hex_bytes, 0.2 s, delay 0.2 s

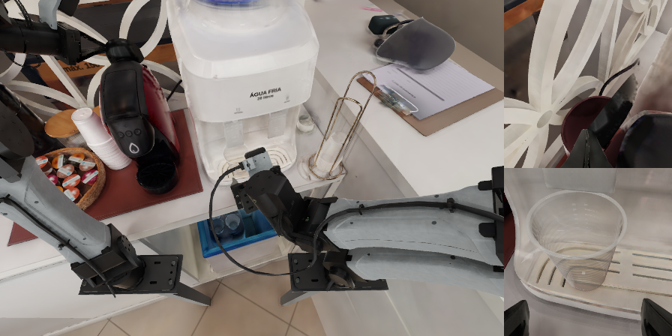R -8 485 297, -39 45 80, 89 -2 45, 75. L -355 284 528, 51 51 70, 81 0 -59, 0. Camera 571, 0 83 55, 100 0 0

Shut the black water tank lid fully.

80080080080080080039B7B17D385E800800800FFF
